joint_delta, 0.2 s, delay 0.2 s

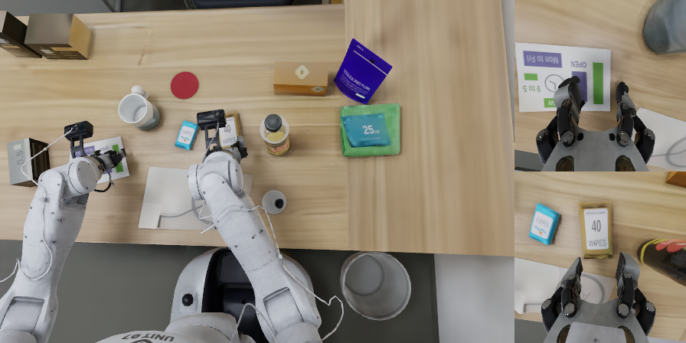R joints -61 -96 62 -82 -92 21 75, 501 -29 79, 50 7 -86, 15 -99 0, 64. L joints 68 -65 -74 -84 60 27 -64, 487 342 32, 43 12 -89, 27 -96 1, 60. Camera 305 -200 936, 14 10 -98, 1 -99 -10

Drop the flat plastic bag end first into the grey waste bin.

R397530477363453552539496 L500500500500500500500501
